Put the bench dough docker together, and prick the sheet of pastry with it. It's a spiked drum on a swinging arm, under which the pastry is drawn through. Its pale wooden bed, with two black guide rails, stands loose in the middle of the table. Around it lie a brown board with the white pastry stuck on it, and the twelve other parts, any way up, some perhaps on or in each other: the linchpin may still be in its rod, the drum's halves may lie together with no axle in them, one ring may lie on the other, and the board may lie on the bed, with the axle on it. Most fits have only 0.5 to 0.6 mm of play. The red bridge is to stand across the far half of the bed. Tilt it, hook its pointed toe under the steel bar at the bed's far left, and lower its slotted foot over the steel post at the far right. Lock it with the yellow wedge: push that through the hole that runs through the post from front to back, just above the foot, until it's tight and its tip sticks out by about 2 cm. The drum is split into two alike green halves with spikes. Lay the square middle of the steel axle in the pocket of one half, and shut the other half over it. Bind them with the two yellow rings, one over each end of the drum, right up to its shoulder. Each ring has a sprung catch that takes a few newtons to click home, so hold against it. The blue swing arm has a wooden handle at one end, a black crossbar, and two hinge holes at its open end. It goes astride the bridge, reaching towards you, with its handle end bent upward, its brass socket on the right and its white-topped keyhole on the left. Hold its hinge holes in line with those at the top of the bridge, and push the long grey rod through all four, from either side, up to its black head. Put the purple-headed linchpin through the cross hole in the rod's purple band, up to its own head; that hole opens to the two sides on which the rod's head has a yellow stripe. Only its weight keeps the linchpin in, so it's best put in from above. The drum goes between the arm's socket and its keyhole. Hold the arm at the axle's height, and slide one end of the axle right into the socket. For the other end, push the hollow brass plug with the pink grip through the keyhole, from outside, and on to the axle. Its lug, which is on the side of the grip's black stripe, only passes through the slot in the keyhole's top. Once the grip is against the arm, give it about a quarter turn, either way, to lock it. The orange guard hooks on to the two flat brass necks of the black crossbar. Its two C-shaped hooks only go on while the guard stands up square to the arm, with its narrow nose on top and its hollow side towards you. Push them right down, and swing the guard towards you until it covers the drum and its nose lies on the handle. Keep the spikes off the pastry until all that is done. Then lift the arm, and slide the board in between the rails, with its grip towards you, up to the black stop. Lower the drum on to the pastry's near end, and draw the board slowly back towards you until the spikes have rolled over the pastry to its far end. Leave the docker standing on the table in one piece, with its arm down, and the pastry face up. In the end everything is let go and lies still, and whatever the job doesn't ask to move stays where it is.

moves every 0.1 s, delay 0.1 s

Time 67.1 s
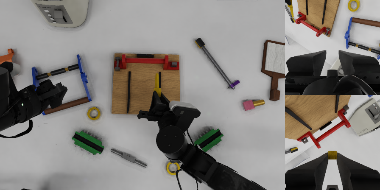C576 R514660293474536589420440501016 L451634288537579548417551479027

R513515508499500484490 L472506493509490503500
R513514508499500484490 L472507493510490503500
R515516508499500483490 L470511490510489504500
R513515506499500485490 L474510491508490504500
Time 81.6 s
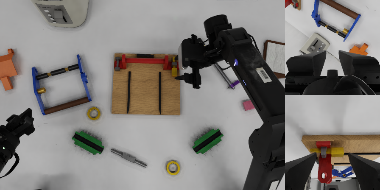C576 R531679320443582499495495400065 L426646278507565576421550464027

R503489500 L506506500495499496518
R508477499501501500500 L510512498490498493510
R513467497502502499500 L513517497486496491500
R510474497 L509513497489496493500
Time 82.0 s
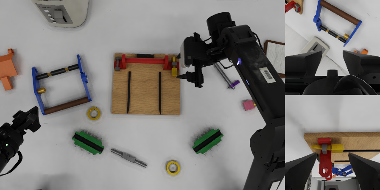C576 R533675320443582499494495400065 L429649278511570570425552460044

R514477494503503498500 L507511496490496495500
R521477491505506497500 L509512496489496495500
R524471490507507497500 L510514495487496494500
R526472490508509496500 L510514494487495495500
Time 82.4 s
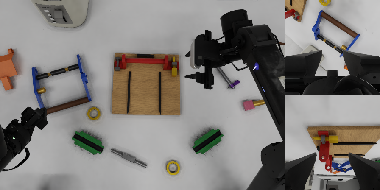C576 R538665317445583506490500401065 L432653277515578561430552450045

R526475487508509496500 L510513493487495496500
R526475486508510496500 L510514493487494496500
R517483492506507497500 L505510495491495498500
R518486490506508497500 L505509494490495499500
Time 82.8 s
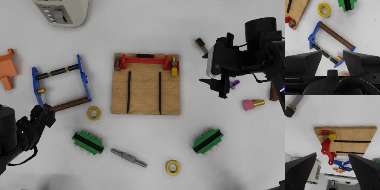C576 R548656311449584519480510403065 L437658276517585549436547440045

R523485485507510496500 L507510492488495499500
R526478481510511496500 L509513491486495498500
R518485490507508497500 L505510492491496499500
R518489488507508497500 L505509492491495500500
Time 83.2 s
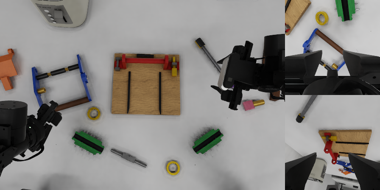C576 R555650304455584531471519406065 L440661275517591538440540431045

R523490482508511497500 L508511490487494501500
R524485479510512497500 L508513489486494502500
R524487479511512497500 L507513487485493503500
R525491476510513496500 L507513486485492504500
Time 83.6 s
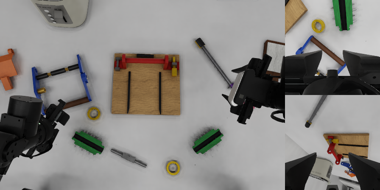C576 R562647296462582543461528412065 L443665272515595526443530423045

R523492480509512496500 L506511487487493504500
R522495479510513497500 L505510485486492505500
R522498478511514497500 L505510485486492506500
R520497481510512497500 L504510486487493506500
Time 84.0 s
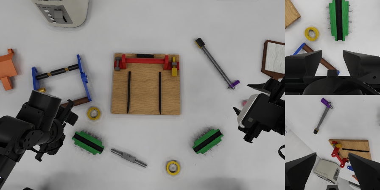C576 R570646285472578557451539422065 L447669269510599511449515416045

R517499486509511497500 L500507489491495505500
R515501488508510498500 L498504491494496505500
R513500490508509498500 L497503492495497505500
R511498493507508499500 L497503493495498504500
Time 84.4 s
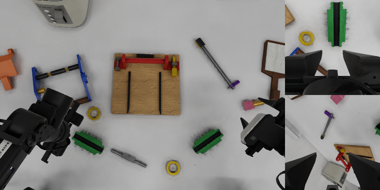C576 R575648278482573566444547432065 L449671267507600504453506412045

R510497495506507499500 L497502493496498504500
R508497496505505499500 L497502493497499503500
R507497497504505499500 L496502494497499503500
R507498497504505499500 L496502495497499503500
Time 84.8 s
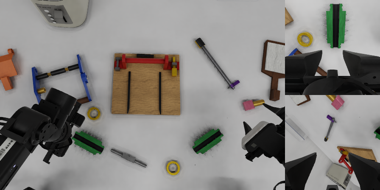C576 R578649275486570570441551438065 L450671266505600502454504412045

R508498496505505499500 L496502495497499503500
R508498496505505499500 L496501495498500503500
R506496498504504499500 L497501496
R504496501503503499500 L498501498
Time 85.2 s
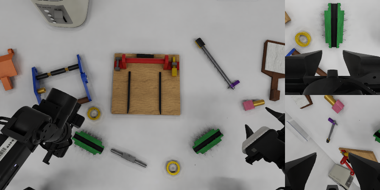C576 R579650273489568573439553442065 L449672265504600500454502411045

R503495502503503499500 L499501499
R503495501503503500500 L499500499
R503495501503502500500
R502495501
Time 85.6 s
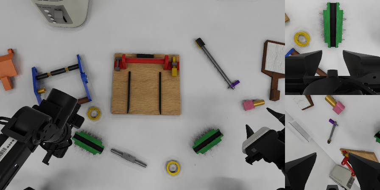C576 R580650273491567574438554443065 L449672265503600500454501411045

R501496501
R501498501
hold
hold
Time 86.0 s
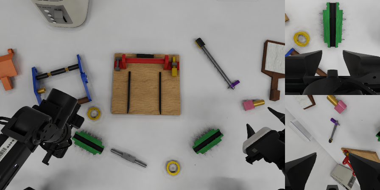C576 R580649273491566575438555444065 L449672265503600500454501411045

hold
hold
L500507500
L500514500
L501517502
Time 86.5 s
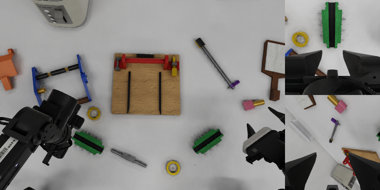C576 R580649274492566575438555445065 L448674264502600499454500411045

L501515503
L501512503
L501509503
L501508502
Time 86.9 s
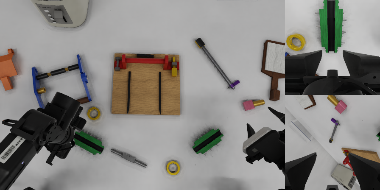C576 R580649274492566575438555445065 L448679264502600499454500411045

L501507502
L501507502
L501508502
L501507502
